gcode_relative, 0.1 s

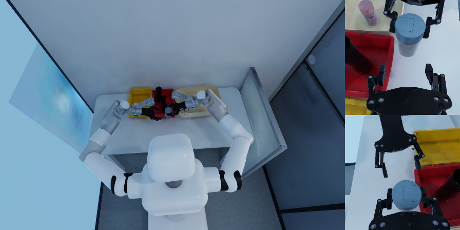R 498 22 192, 2 84 -54, 100 -2 0, 49. L 491 99 168, 16 -81 -57, -98 -20 0, 69. Camera -145 1 1220, 51 0 -86, -2 -100 -2

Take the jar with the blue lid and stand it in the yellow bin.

T1 G91 G1 X-1.4 Y2.6 Z0.1 A0.0 B-0.1 C0.5 S38.0
T2 G91 G1 X-0.2 Y-0.5 Z0.1 A0.1 B0.0 C-0.2 S70.1
